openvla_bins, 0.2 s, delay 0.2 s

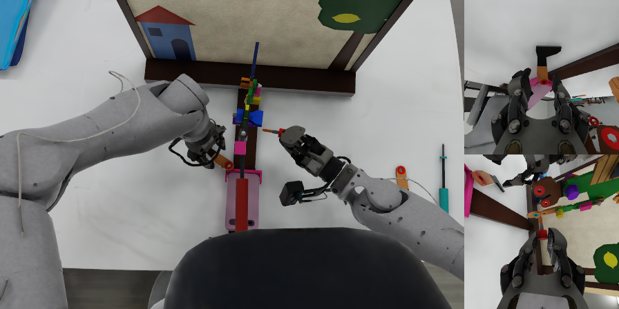R 119 -40 965, -78 -58 23, 12 -50 -86, 19. L -43 -3 1037, 24 38 89, 68 -72 13, 39. Camera 1072, 0 -17 -99

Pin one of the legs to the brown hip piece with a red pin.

128 128 128 128 128 128 0 130 130 134 128 128 128 85
